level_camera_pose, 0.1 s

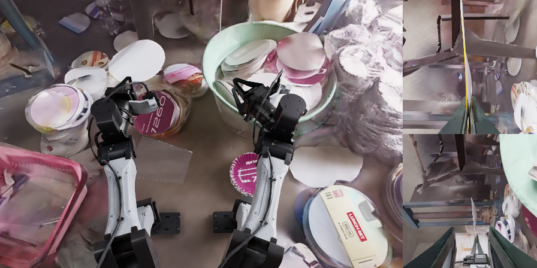R 98 526 461, -59 0 81, -1 100 -1, 35. L -216 545 497, 4 0 100, 5 100 0, 4. Camera 884, 0 86 50, 100 0 0
R525632365441500581499600499035 L446636374504500600505600500004

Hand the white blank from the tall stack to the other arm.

L457634375521500598503600499000
